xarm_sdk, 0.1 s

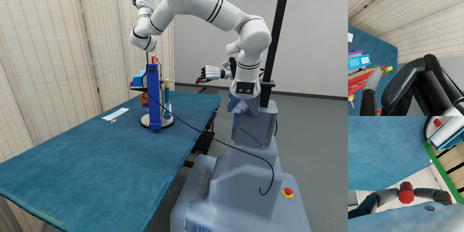R 279 -216 229, 80 -9 -59, 37 85 37, 23, tips -2 96 120, -15 117 149, -15 87 76, -34 79 72, -51 80 66. L 509 47 583, 55 -72 -41, -3 -51 86, 88, tips 6 71 142, 17 149 151, 21 87 84, 37 78 73, 54 80 67. Camera 1 906 486, 34 -85 -40, -93 -37 -1
right.set_servo_cartesian([278.6, -216.2, 228.9, 148.0, 46.0, 132.6])
right.set_gripper_position(191)
right.move_thumb(-2.1, 95.7, 119.8)
right.move_index(-14.6, 116.6, 149.5)
right.move_middle(-15.4, 86.8, 76.4)
right.move_ring(-34.2, 78.7, 72.5)
right.move_little(-51.4, 80.2, 66.2)
left.set_servo_cartesian([508.8, 46.6, 582.7, 115.8, -17.7, 29.0])
left.set_gripper_position(722)
left.move_thumb(5.7, 70.6, 142.4)
left.move_index(17.2, 149.5, 150.7)
left.move_middle(21.2, 86.7, 83.7)
left.move_ring(37.0, 77.6, 72.6)
left.move_little(54.4, 80.3, 67.3)

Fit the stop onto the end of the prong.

right.set_servo_cartesian([283.4, -192.5, 234.6, 145.7, 50.4, 134.7])
right.set_gripper_position(0)
right.move_thumb(-2.1, 95.7, 119.9)
right.move_index(-14.6, 116.0, 149.3)
left.set_gripper_position(724)
left.move_thumb(5.7, 70.9, 142.3)
left.move_index(17.4, 148.6, 150.8)
left.move_ring(37.0, 77.7, 72.5)
